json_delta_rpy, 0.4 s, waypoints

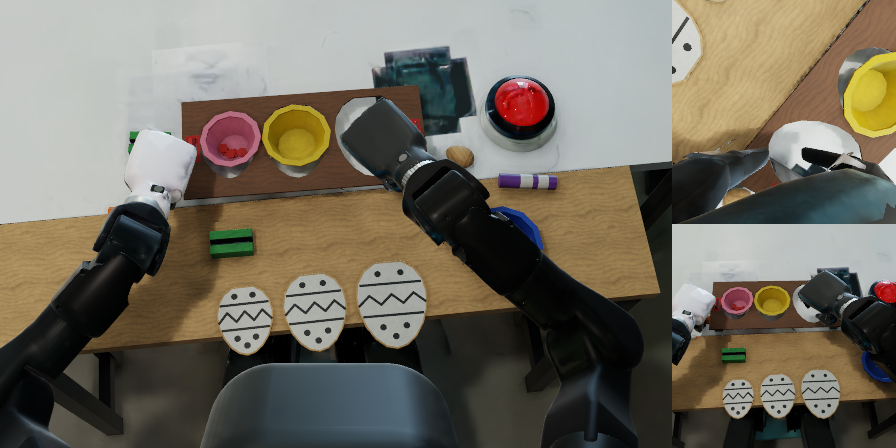R 542 -43 129, 12 11 -99, 70 70 16, 24, tips -30 105 170, -35 149 183, -33 98 111, -53 109 113, -68 107 107. L 532 228 92, 1 32 -95, 97 -24 -7, 16, tips -26 132 117, -19 178 119, -5 129 78, 15 132 75, 29 135 74. Camera 20 3 1215, 37 0 -93, 0 -100 0

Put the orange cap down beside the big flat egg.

{"right": {"position": {"x": -84.8, "y": -141.9, "z": -18.8}, "rotation": {"roll": 2.6, "pitch": -2.4, "yaw": -6.6}, "grip": 0.38, "index": {"index_x": 0.0, "index_y": -0.4, "index_z": -0.1}}, "left": {"position": {"x": -24.6, "y": -167.6, "z": 2.4}, "rotation": {"roll": 1.6, "pitch": -0.4, "yaw": -0.8}, "grip": 0.00, "thumb": {"thumb_x": 0.0, "thumb_y": -0.4, "thumb_z": 0.1}}}
